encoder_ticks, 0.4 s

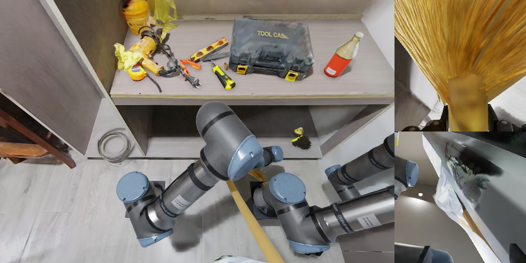R joints -164 -139 -132 -107 78 -17, -170 -362 -294, -46 84 29, -87 -35 -34, 88. L joints -149 -137 -103 -62 121 -10, 248 -115 -466, 20 66 -72, -79 -33 -52, 45. Camera -193 35 622, 50 1 -87, 1 -100 -1
184,471,543,834,2940,1849,88,356,485,872,1346,3426,1934,45

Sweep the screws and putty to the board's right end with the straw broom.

184,471,543,834,2940,1849,88,359,510,809,1378,3420,1924,5
